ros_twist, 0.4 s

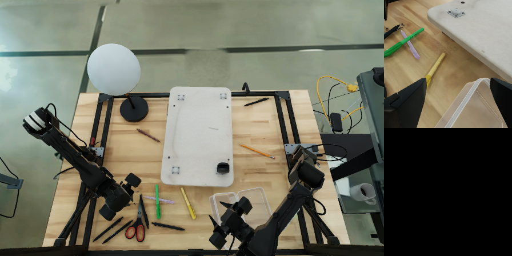R -221 -79 146, 60 62 -51, 73 -68 5, 57. L -172 270 42, -18 -26 -95, -82 57 0, 13. Camera -315 0 1023, 44 1 -90, -1 -100 -1

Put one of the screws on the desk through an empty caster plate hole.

right_twist: {linear: {x: 0.000, y: 0.000, z: 0.000}, angular: {x: 0.00, y: 0.00, z: 0.00}}
right_gripper: {position: 0.058}
left_twist: {linear: {x: 0.003, y: -0.013, z: -0.023}, angular: {x: 0.00, y: 0.00, z: 0.01}}
left_gripper: {position: 0.012}
